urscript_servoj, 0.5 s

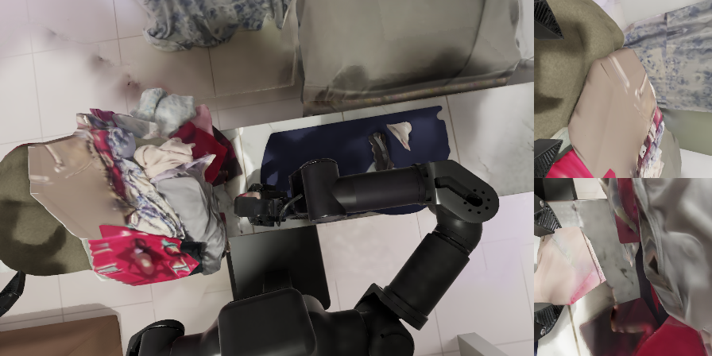R joints 81 -134 -85 -135 -105 55 -17, 290 13 61, 10 47 -87, 98 -20 0, 67. L joints 40 54 98 -118 24 64 -95, 263 546 310, 72 -40 -57, -49 -87 -1, 103. Camera 308 -55 990, 5 1 -100, -16 -99 -2
servoj([1.4093, -2.3466, -1.4761, -2.3500, -1.8372, 0.9546, -0.3040]) # right
rq_move(90) # right
servoj([0.6979, 0.9389, 1.7019, -2.0660, 0.4161, 1.1194, -1.6540]) # left
rq_move(0) # left

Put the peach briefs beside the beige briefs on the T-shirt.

servoj([1.3983, -2.2030, -1.4545, -2.2251, -1.6370, 0.8002, -0.0309]) # right
rq_move(189) # right
